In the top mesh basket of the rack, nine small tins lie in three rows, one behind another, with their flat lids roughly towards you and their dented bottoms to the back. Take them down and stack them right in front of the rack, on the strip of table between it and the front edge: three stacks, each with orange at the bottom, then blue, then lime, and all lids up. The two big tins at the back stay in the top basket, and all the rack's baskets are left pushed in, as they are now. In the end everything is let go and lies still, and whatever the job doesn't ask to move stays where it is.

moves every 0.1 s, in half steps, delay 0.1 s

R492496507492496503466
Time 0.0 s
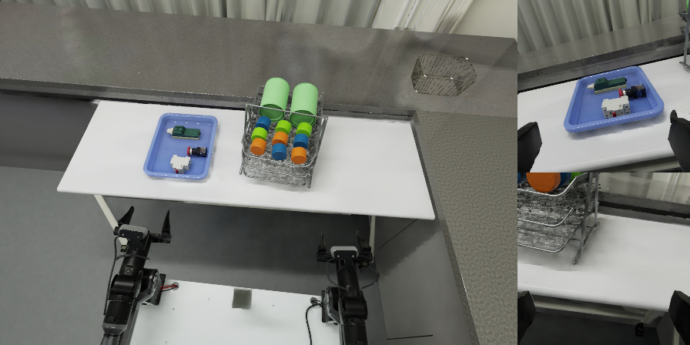C558 R567716331506521598599487496100 L421707345507510599598520491100

R486492515484492506466
R464476543470486512480
R446444567464482520500
R431412602466482526500
R447422583482494518500
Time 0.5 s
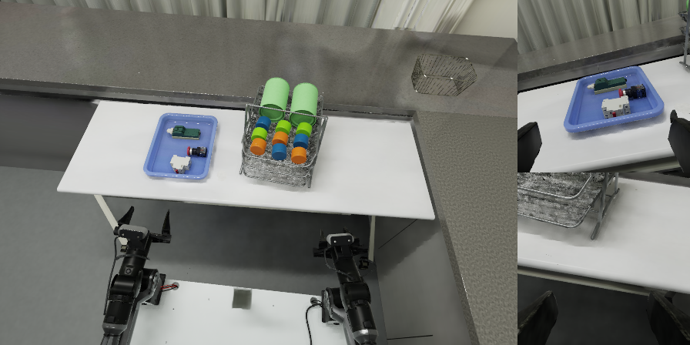C558 R560716338494548588599495509066 L421707345507510599598520491100

R441424596483500516500
R435426613485510513500
R424416639485518513500
R425414655493528510500
R433418654499534506500
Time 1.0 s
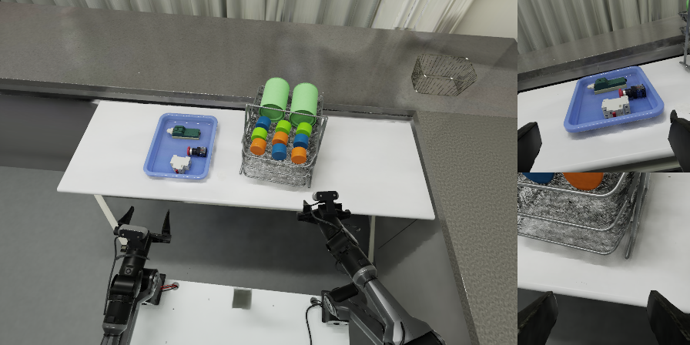C558 R545708360492562578600507505066 L421707345507510599598520491100

R450432645505536503500
R466438639511538501500
R491454607514528498500
R509460578514520498500
R520454541515514496500
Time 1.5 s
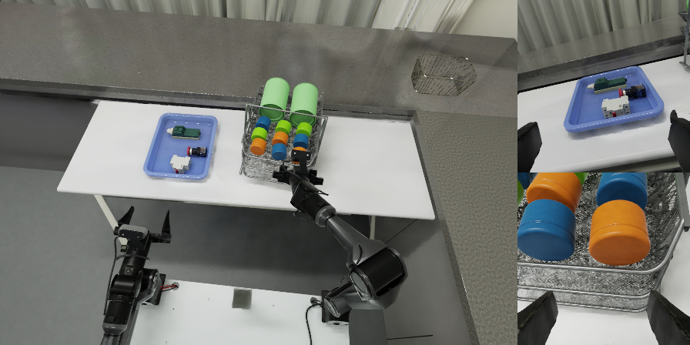C558 R533708385504564576599509488066 L421707345507510599598520491100

R525442523517510497500
R524434514517508497500
R523430511517508497500
R524432509517508497500
R524432509517508497500
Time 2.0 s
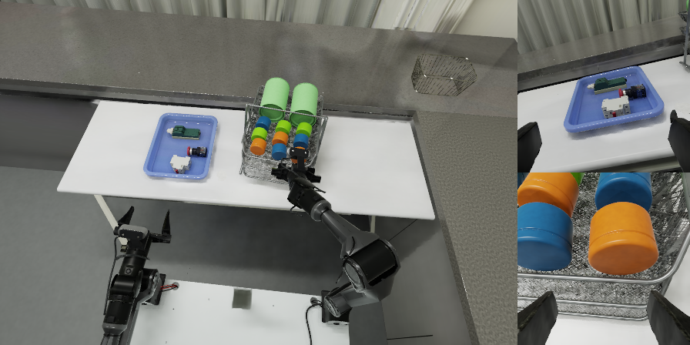C558 R533709387505564577599509487066 L421707345507510599598520491100

R524442505512508497500
R520458501510506498500
R512478499505504498500
R505492498
hold
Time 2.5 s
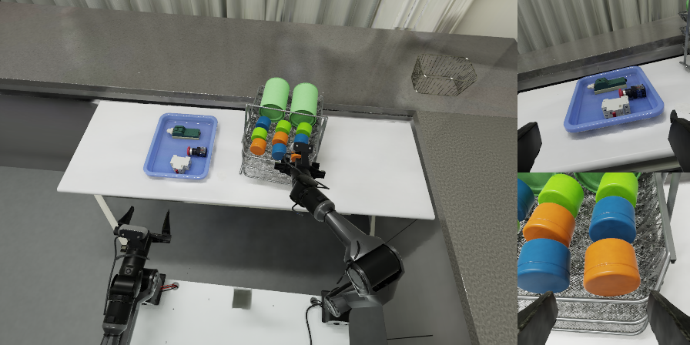C558 R536701388508559581598508484066 L421707345507510599598520491100

hold
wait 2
R504514520500496500500
R510526538498490499500
R508536553498490499500
R500542555498492499500
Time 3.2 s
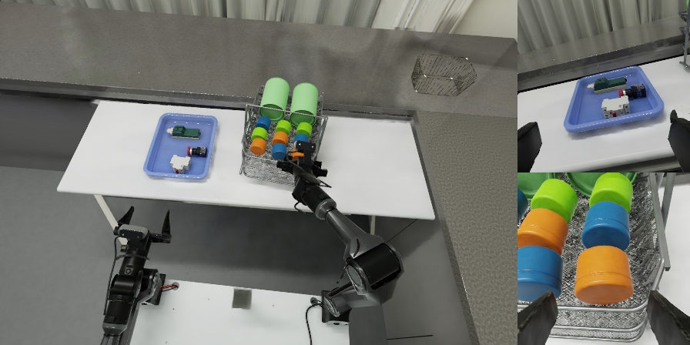C558 R539703392507559581599508485066 L421707345507510599598520491100

R494536546
R494526535
R494514522
R494508513
R493504505
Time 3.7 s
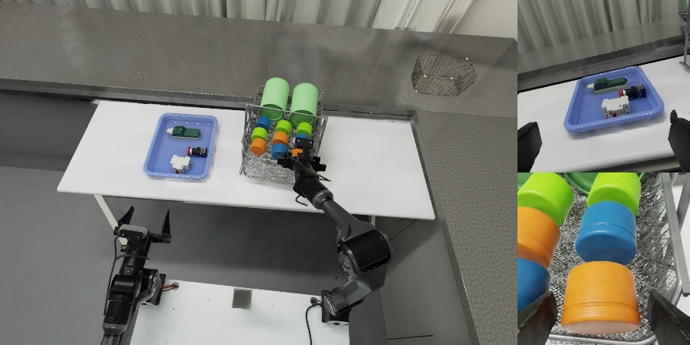C558 R539708398507559580599507487066 L421707345507510599598520491100

R494504504
R494504504
R494504504
R496502505
hold
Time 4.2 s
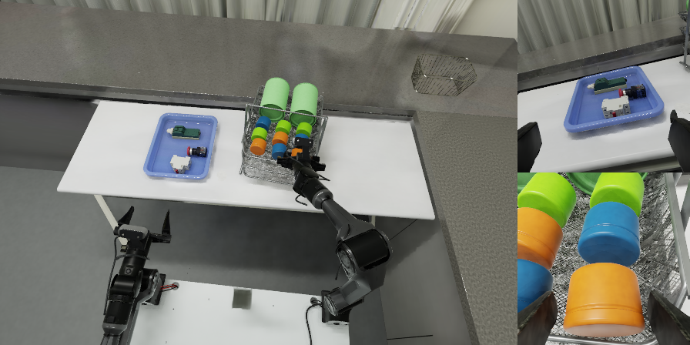C558 R538708398506559581599508488066 L421707345507510599598520491100

hold
hold
hold
R501502498500500500473
R500500500500500500473
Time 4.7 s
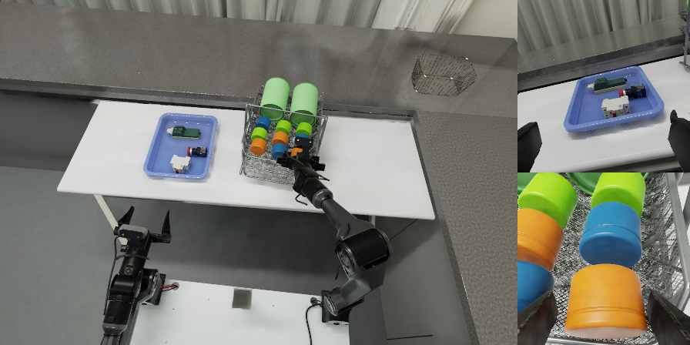C558 R538708399505559581599509487054 L421707345507510599598520491100

R500502500500500500486
R501502498501500498490
R501502498501500498490
R501502498501500498490
R498488486
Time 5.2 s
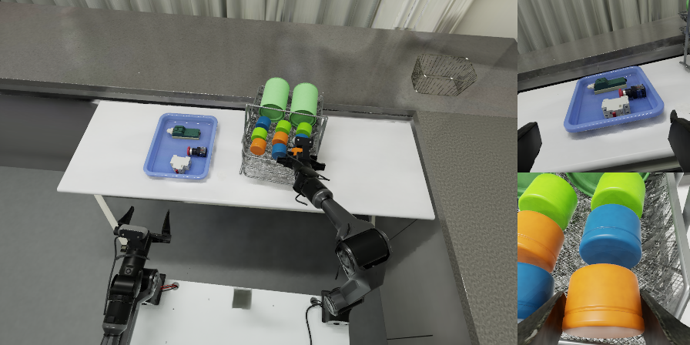C558 R538708399505558581599509487051 L421707345507510599598520491100

R497474474
R499462451494484475490
R502454432491470449490
R498472426486452422490
R494494426483440410490
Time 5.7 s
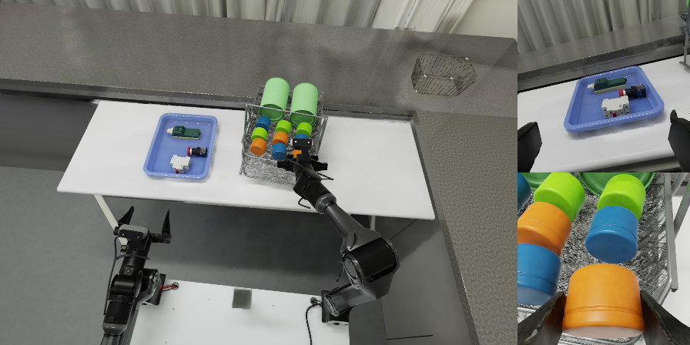C558 R538702391507560580599488501051 L421707345507510599598520491100

R488520437477430405490
R485536444473426403490
R483550452471422404490
R485560457470420406490
R485570466469418407490
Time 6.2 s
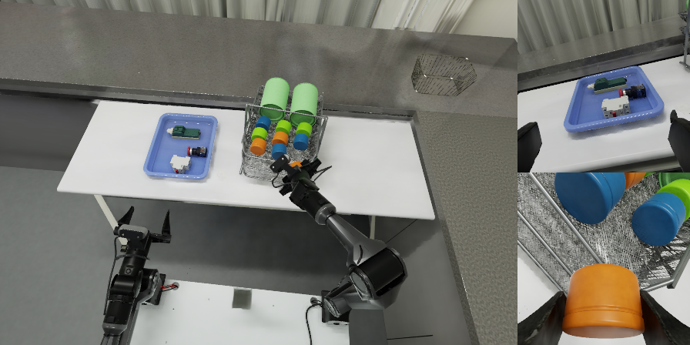C558 R536707380508569572558438553051 L421707345507510599598520491100

R485578471467418407490
R487590476465416408490
R490596480462416408490
R494598484462414408490
R497598488461414410490
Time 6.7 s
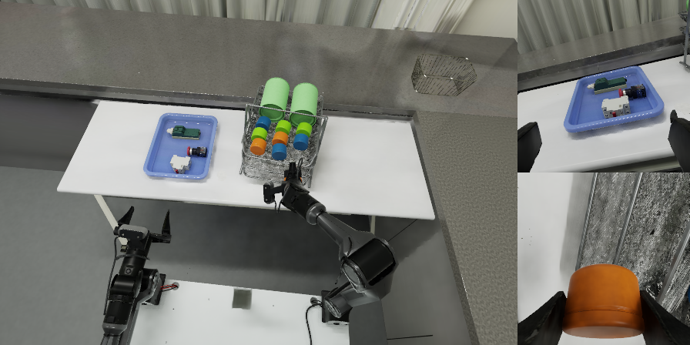C558 R533722377512577562477441578050 L421707345507510599598520491100

R502598492463414411490
R505596498465414412490
R508588506470424424490
R508582511477436433490
R506568512484456455490
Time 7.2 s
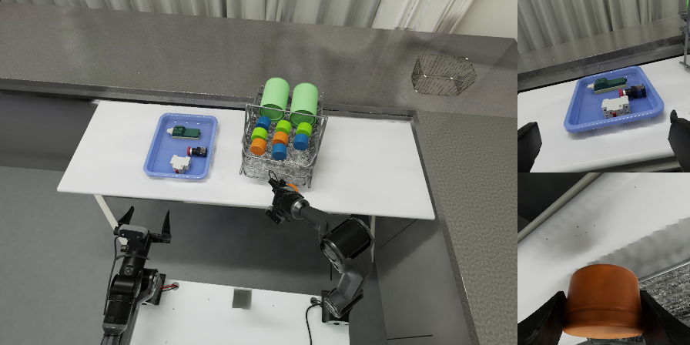C558 R533740378522582553418486555050 L421707345507510599598520491100

R505556509491472469490
R507540503496486480490
R509528500499494488490
R511516496500500491490
R512510493499502493490
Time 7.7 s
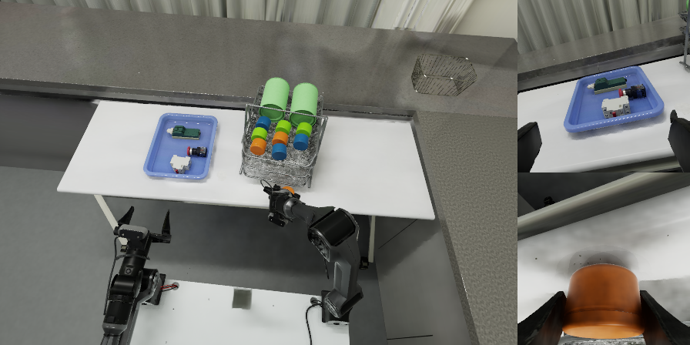C558 R531748380522581555410496543050 L421707345507510599598520491100

R517508488497502492490
R517506488497502492490
R517506488495502491490
R517504488496502489490
R516504490497504492490
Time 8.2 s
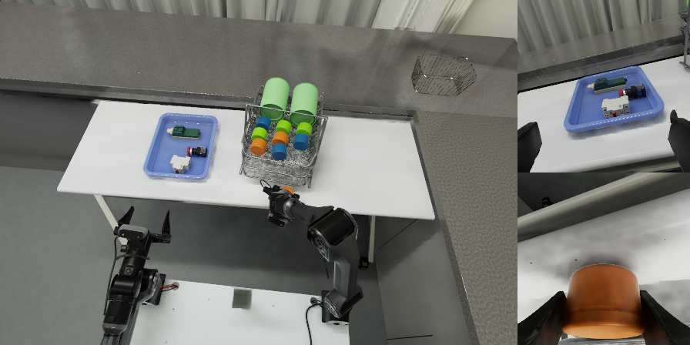C558 R532749380522581554410496543050 L421707345507510599598520491100

R515504492497504492490
R510502494
R504500495
hold
hold
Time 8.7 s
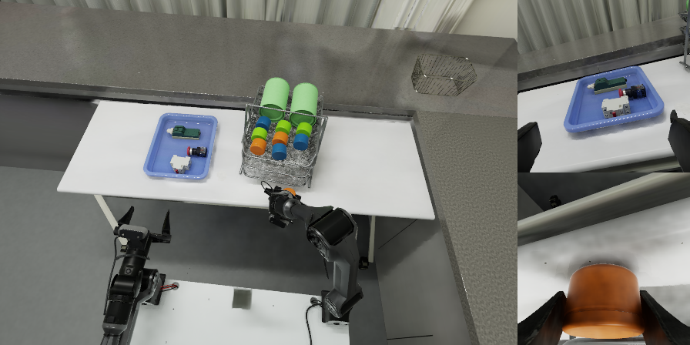C558 R533749379526581553410499544050 L421707345507510599598520491100

hold
hold
R500502500500500500505
R500504500
R500504500500500500523
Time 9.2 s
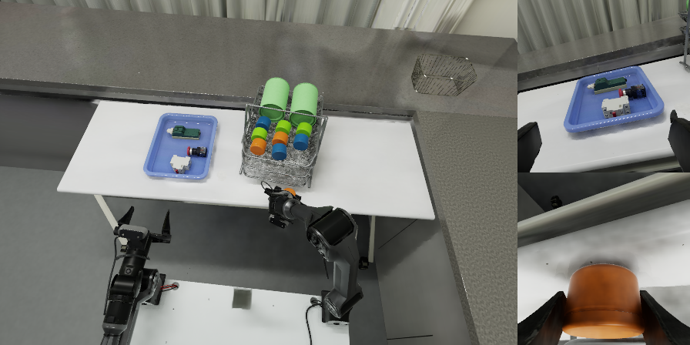C558 R533749379526581553410500544051 L421707345507510599598520491100

R500504500502500501523
R500502500502500501514 L513500504491508500466
R498500499 L526498510480514499466
R491486487 L561494525460528501480
R484472473 L589492536445538500500
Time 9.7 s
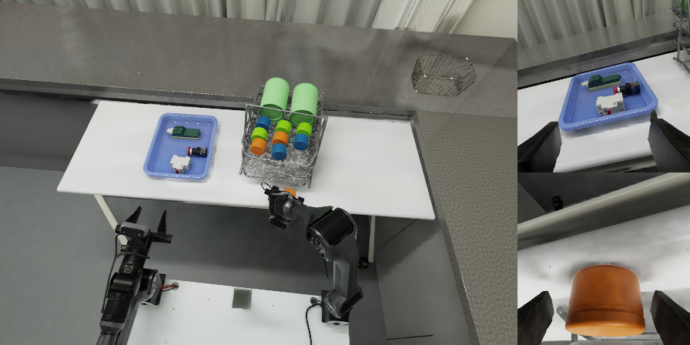C558 R533750378526581553410501543072 L424707346514519597596520483067

R498442457507524528500 L620488551443540499500
R516418448511550550500 L637488561443536499500
R549414453516578572500 L637486566453522500500
R544444472512562554500 L596488549472508502500
R557452479512572559500 L594486554480500504500
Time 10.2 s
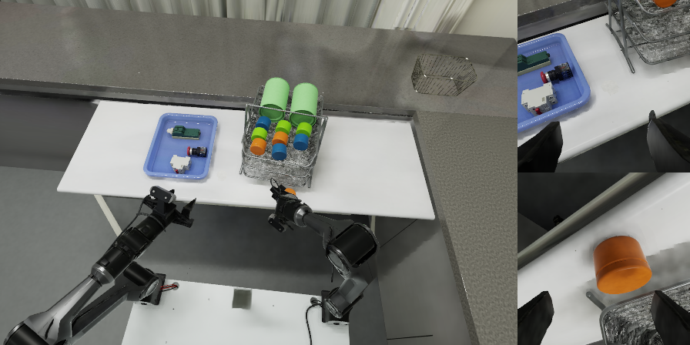C558 R538736369520583552431474568072 L450703357536550579589508454067

R568450484514582567500 L604484566484496506500
R586440482521600581500 L622480579484492506500
R593438487526606584500 L623476586493484505500
R593440491529608583500 L619474589500478504500
R593438496533608583500 L611470591507472503500
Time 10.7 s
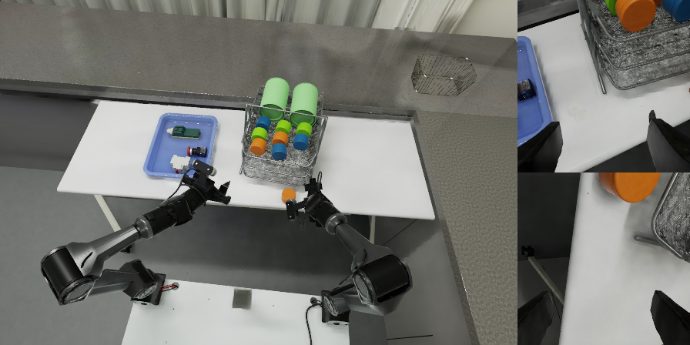C558 R558725362517586549504450587072 L477701373533560573590505456067

R593436500536608582500 L605466595513468502500
R596434504541608582500 L587466595517468502500
R599432510544608579500 L570466594520470501500
R601432511545606577500 L533468578517476502500
R604428515547606574500 L504466562517480502500
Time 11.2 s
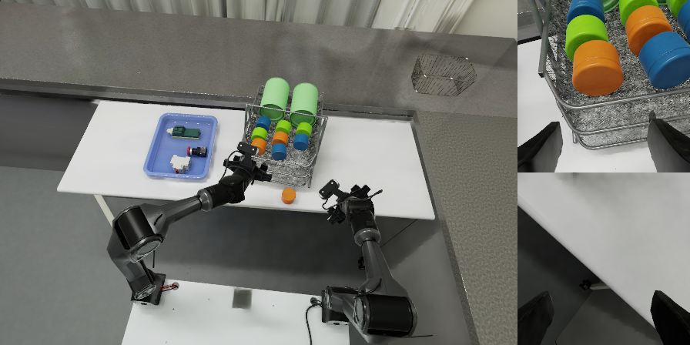C558 R579716356515584552582460541072 L503705392523557579595505468067

R585434521543586558500 L479456534514484502500
R567442526538568545500 L466444519514486502500
R542456529530540525500 L461436512515486501500
R526464530525522512500 L457432510515486501500
R517470533522512506500 L457434510515486501500
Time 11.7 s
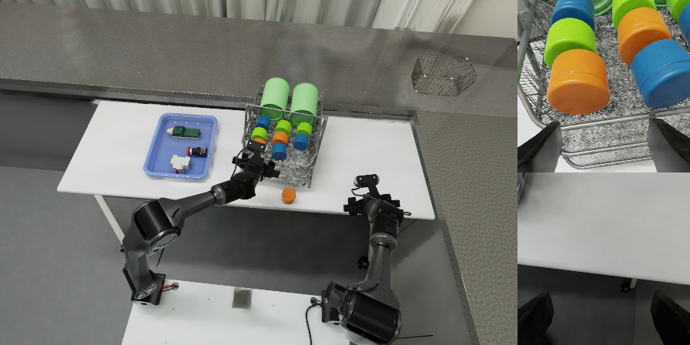C558 R589710355515582555598481501072 L505708395523557579595506469067

R515472534521510503500 L458436509513486502500
R515472534520510501500 L463440507511488501500
R515472534520508501500 L470452503509490500500
R514474531518508500500 L481472502506494501500
R513482524513506500500 L491492500
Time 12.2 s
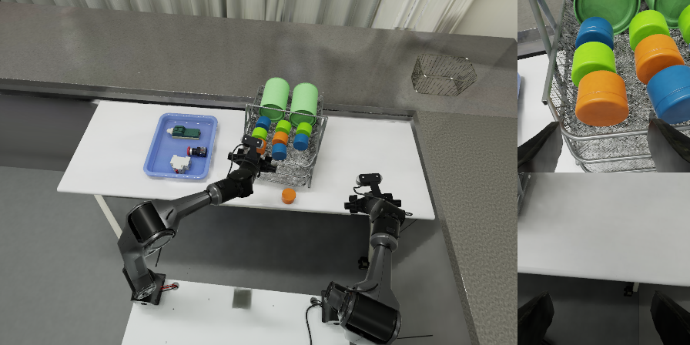C558 R590708357515579559599483497072 L501700396518552583596508474067

R510490516507504499500
R506498510 L500504500
R505498504 L501504498
L501504498
L501504498
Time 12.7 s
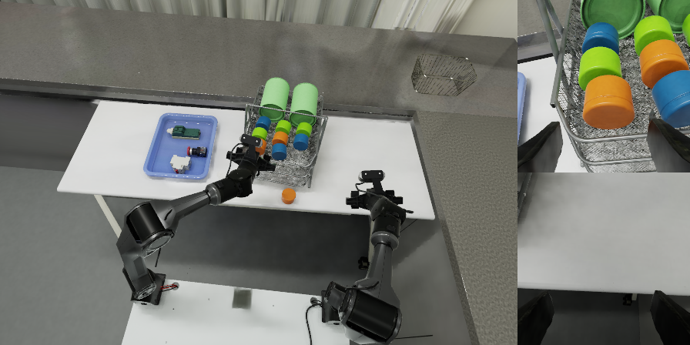C558 R591707359517577562598483495072 L500700396518552584596508475067

L501504498
L501504498
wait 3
L503514512499502502500
L505528527
L508538544
L513542555
L515532552
L514524545
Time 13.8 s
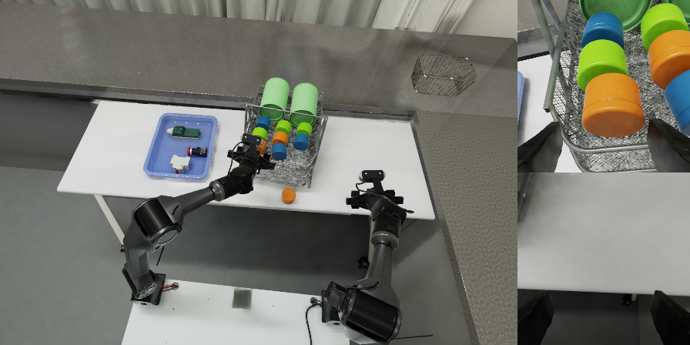C558 R591707359517577562598483494072 L501707403516553583596510475067

L513512533
L512506526
L507500517
L506496512
L505494507
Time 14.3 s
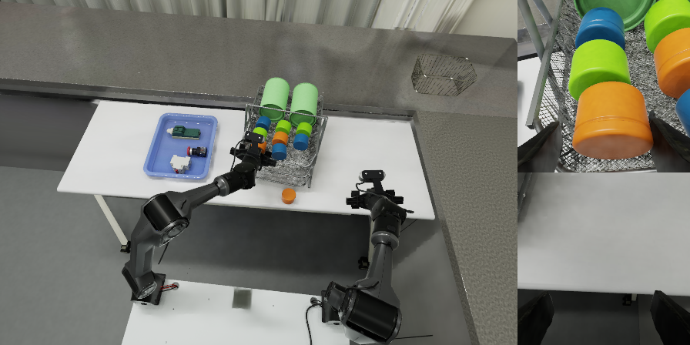C558 R591707359517577562598483494072 L502710407516553583596510475067

L505494507
L505494504
L505494504
L503494504
L503496504
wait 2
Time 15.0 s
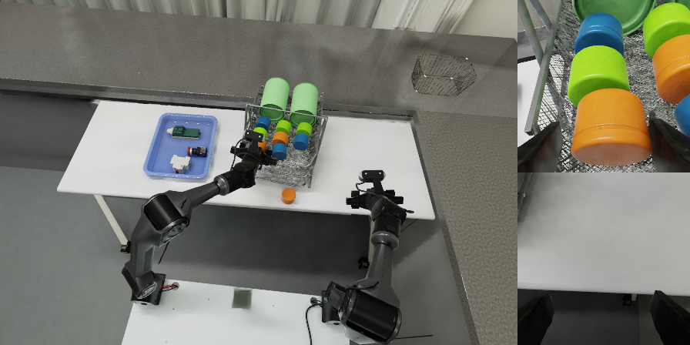C558 R591707359517577562598483494072 L503709408517552583596509474067

hold
hold
L500500500499502502474
L500500500499502502474
L500500500498500499486
L498500499498500499490
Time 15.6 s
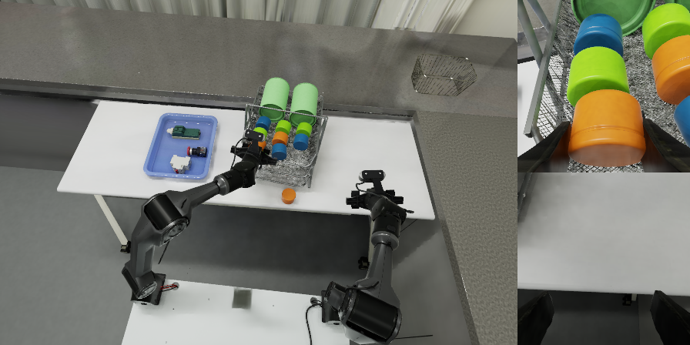C558 R591707359517577562598483494072 L503709408518553583596509474051

L498500499500500500490
L500502500500500500490
L497486488
L493470477
L484460450500516527490
L474450430502530552490
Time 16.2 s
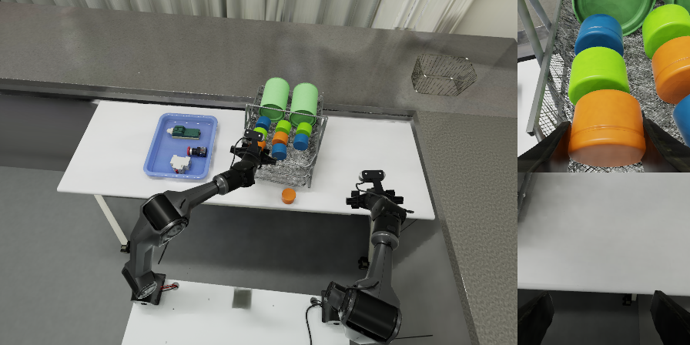C558 R591707359517577562598483494072 L502706406518554582595510472051

L473470418502548579490
L475492419500558593490
L478526430494566599490
L479550437490570604490
L479568448486574602490
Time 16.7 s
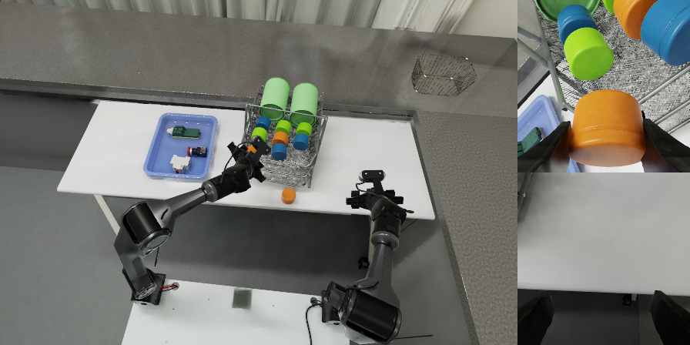C558 R591707359517577562598483494072 L496704392513565575555558440051

L480578453483576600490
L481586462481578600490
L482596469477580598490
L481610475475582599490
L479614479471584597490
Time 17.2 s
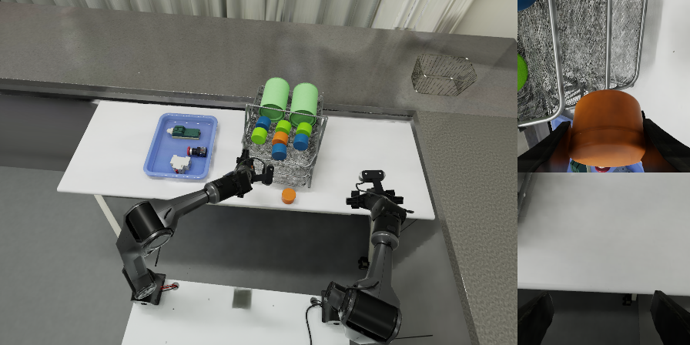C558 R591707359517577562598483494072 L491719386501579561471559424051

L481612484471584593490
L480608490471584588490
L481602498474572576490
L479598501477562567490
L483584503485540546490
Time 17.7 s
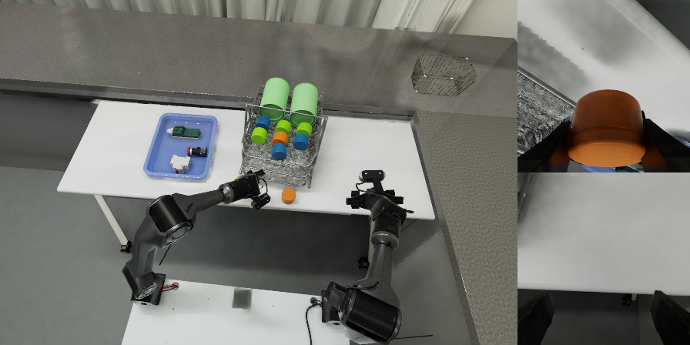C558 R591707359517577562598483494072 L489739385487585550412514454051

L485572504492526531490
L488552501497512516490
L492542498498504508490
L489530495497500505490
L486522491496498505490
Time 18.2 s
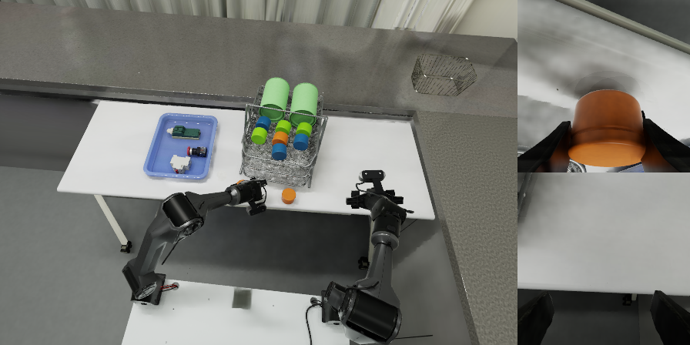C558 R591707359517577562598483494072 L489747386484585550406503465051

L485518490496496505490
L485516490496496505490
L485516490496496505490
L485516490496496505490
L488512492497496505490
